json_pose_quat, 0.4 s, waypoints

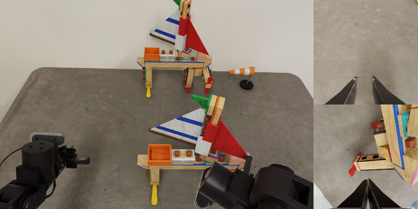R 177 -186 190, 42 -18 -89, 84 -29 45, 0. L 313 282 132, 80 3 -60, -1 -100 -7, 19. Camera 6 11 716, 65 0 -76, 2 -100 1
{"right": {"position": [0.177, -0.186, 0.190], "rotation": [0.200, 0.793, 0.563, 0.121], "gripper": 0.000}, "left": {"position": [0.313, 0.282, 0.132], "rotation": [0.027, -0.894, 0.018, -0.447], "gripper": 0.019}}

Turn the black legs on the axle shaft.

{"right": {"position": [0.169, -0.212, 0.131], "rotation": [0.311, 0.741, 0.588, 0.091]}, "left": {"position": [0.277, 0.323, 0.177], "rotation": [-0.015, -0.899, -0.016, -0.437]}}
